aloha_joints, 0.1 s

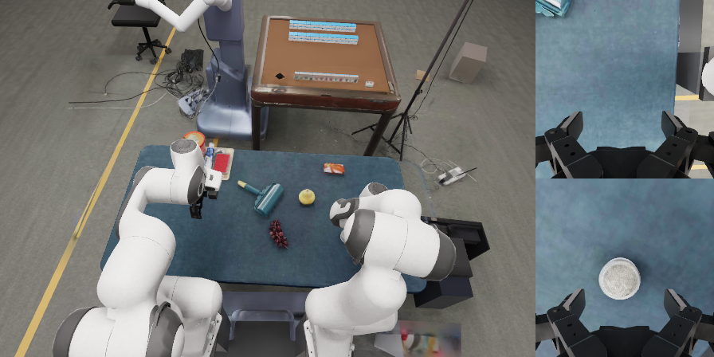R joints 0 -1 -17 -158 -1 158 0, 374 -361 93, 1 0 -100, -87 -49 0, 85. L joints 0 -41 -1 -155 0 113 46, 324 249 308, -2 1 -100, -100 2 2, 85. Camera -186 -8 1255, 57 2 -82, 7 -100 2
[0.009, -0.709, -0.010, -2.699, 0.001, 1.970, 0.804, 1.00, -0.001, -0.022, -0.291, -2.765, -0.020, 2.751, -0.007, 1.00]

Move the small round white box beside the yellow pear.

[0.009, -0.709, -0.010, -2.699, 0.001, 1.970, 0.804, 1.00, 0.010, 0.064, -0.283, -2.743, 0.050, 2.806, -0.076, 1.00]
